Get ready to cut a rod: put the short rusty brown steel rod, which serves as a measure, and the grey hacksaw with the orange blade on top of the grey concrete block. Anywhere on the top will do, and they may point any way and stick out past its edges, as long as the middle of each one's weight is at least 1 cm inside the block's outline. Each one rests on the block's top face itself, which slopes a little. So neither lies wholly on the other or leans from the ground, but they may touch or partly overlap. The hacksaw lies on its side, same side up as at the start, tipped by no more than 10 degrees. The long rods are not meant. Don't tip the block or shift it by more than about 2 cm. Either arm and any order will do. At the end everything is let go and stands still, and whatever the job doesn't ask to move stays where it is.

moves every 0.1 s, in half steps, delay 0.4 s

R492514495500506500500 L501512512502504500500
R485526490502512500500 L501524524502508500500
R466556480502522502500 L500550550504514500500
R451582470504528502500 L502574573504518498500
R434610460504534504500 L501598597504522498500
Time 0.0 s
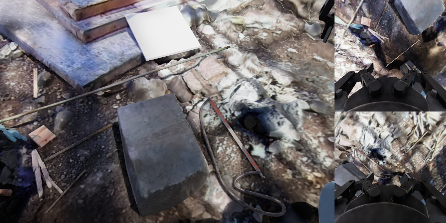C546 R589574370501600499592499461085 L422579316498600495591500459085

R423630453504538504500 L501616613504524498500
R415644448506542505460 L502628623504526498460
R411650446506546505460 L502634627506528499460
R412654444506548505460 L502638629506530499460
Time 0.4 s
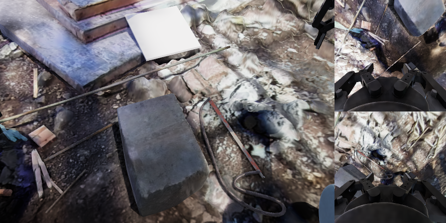C546 R586580368500600501589500454085 L422583321498600498589501455085

R410656444506550505490 L502640629506532499490
R412658444506550505460 L504642629506532499460
R414660444506550505468 L504644627506532499473
R418662444506550505482 L508648624506532499483
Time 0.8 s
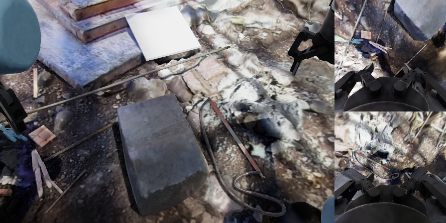C546 R577596363499600503579503439079 L423597336498600500584502445077

R421666447506548505483 L510648622506532499483
R429668452504546504491 L513652614506530499500
R437670455504544504500 L518654609506528499500
R450660464504540504500 L520648593506526499500
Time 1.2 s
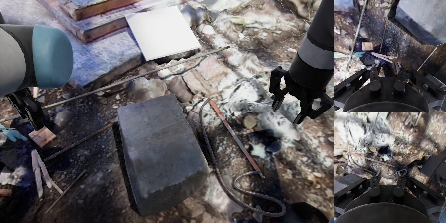C546 R566614357498600507565506424041 L423613353499600504576503435038

R461650469504538502500 L523640579506524499500
R476626479502530502500 L524620557504520498500
R488604485502524502500 L524600541502516498500
R495572489500516500500 L517570524502510500500
